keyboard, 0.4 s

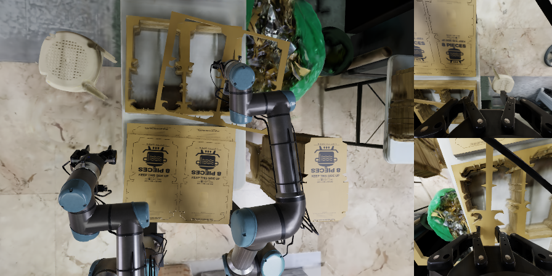R 264 1137 234, 6 95 30, -98 0 19, 40. L -221 1058 -89, 1 94 34, -100 0 2, 70. Camera 2089, 16 99 -5, 99 -16 0

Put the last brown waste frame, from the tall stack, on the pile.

R> a71 f37 w19 q4 x40
